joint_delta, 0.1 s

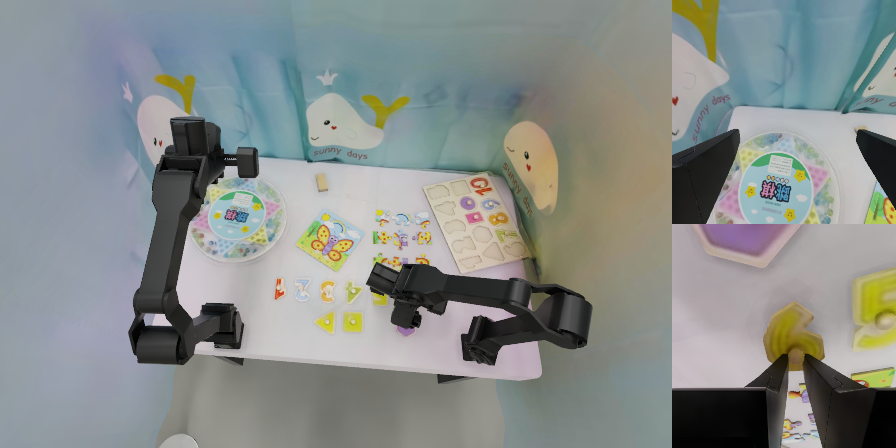R joints 67 81 38 -45 20 -97, 137 -141 28, 32 -10 -94, 29 96 0, 8. L joints 1 69 75 -44 -1 0, 351 316 299, 78 2 -62, 2 -100 -1, 86. Camera -149 42 953, 46 1 -89, 5 -100 1

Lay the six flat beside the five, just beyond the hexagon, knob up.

R499505492515499496492
